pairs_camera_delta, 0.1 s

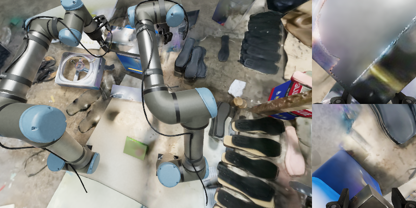R 43 -399 829, -2 28 96, 50 83 -23, 63. L -311 -355 846, 13 19 97, 50 83 -23, 58. Camera 980, -5 -23 -97

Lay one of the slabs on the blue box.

R: position x=-5 y=+0 z=+3 rotation rx=+0.2 ry=-0.5 rz=+0.0 grip=-20 | L: position x=+5 y=+0 z=+2 rotation rx=+0.3 ry=+0.6 rz=+0.2 grip=-14
